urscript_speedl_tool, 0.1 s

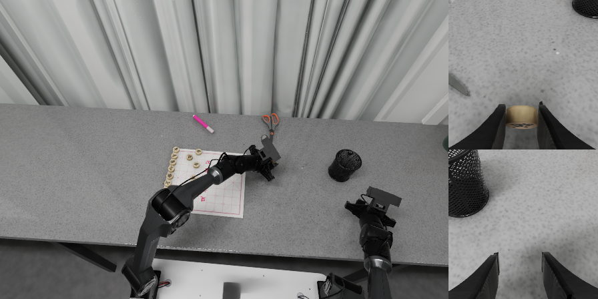R 480 826 343, 33 65 69, 90 -1 -43, 36. L 184 837 519, 67 61 42, 44 13 -89, 25. Camera 905, 0 82 57, 100 0 0

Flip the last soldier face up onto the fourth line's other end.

speedl(in_tool([0.000, 0.000, 0.000, 0.00, 0.00, 0.00]), a=5) # right
rq_move(164) # right
speedl(in_tool([-0.021, -0.020, -0.037, -0.02, -0.07, -0.43]), a=5) # left
rq_move(210) # left
